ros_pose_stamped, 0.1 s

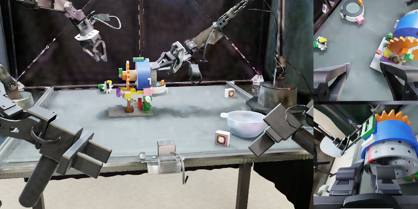R 39 -17 171, -46 83 -32, 68 10 -72, 3. L 145 178 190, 20 -50 -84, -88 -47 7, 52. Camera -1022 106 369, 95 -11 -30, -12 -99 0
right_pose: {position: {x: 0.0386, y: -0.0167, z: 0.1705}, orientation: {x: -0.669, y: -0.462, z: -0.057, w: 0.580}}
right_gripper: {position: 0.0034}
left_pose: {position: {x: 0.1450, y: 0.1781, z: 0.1896}, orientation: {x: 0.827, y: -0.486, z: 0.224, w: 0.172}}
left_gripper: {position: 0.0519}

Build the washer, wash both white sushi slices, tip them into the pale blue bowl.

right_pose: {position: {x: 0.0386, y: -0.0169, z: 0.1705}, orientation: {x: -0.668, y: -0.463, z: -0.057, w: 0.580}}
right_gripper: {position: 0.0000}
left_pose: {position: {x: 0.1678, y: 0.1786, z: 0.1951}, orientation: {x: 0.872, y: -0.421, z: 0.197, w: 0.157}}
